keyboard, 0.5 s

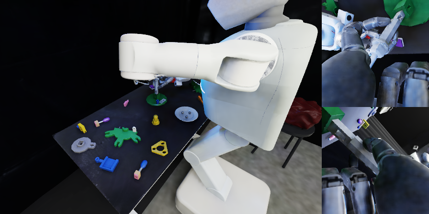R -28 514 885, -54 51 -67, 77 -2 -63, 22, tips -45 -79 200, -44 -110 200, -26 -76 100, -5 -78 93, 13 -85 83. L -45 441 843, 33 92 22, -81 15 57, 96, tips -57 45 197, -61 158 196, -25 77 99, -4 79 94, 15 84 84. Camera 622, 0 62 79, 100 0 0

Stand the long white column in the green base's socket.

R> f7 x22
